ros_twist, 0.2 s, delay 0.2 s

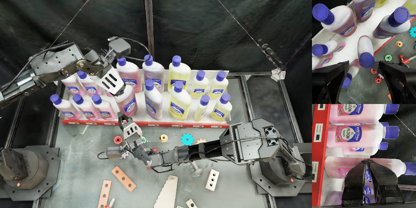R 182 121 135, 80 58 -13, 10 8 99, 0. L 230 120 264, 22 -24 -95, -70 -71 2, 52. Camera -140 -20 875, 44 1 -90, -1 -100 -2

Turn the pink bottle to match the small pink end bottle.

right_twist: {linear: {x: 0.003, y: -0.015, z: 0.005}, angular: {x: 0.00, y: 0.00, z: 0.00}}
right_gripper: {position: 0.000}
left_twist: {linear: {x: -0.001, y: -0.011, z: -0.083}, angular: {x: -0.01, y: -0.01, z: -0.02}}
left_gripper: {position: 0.054}
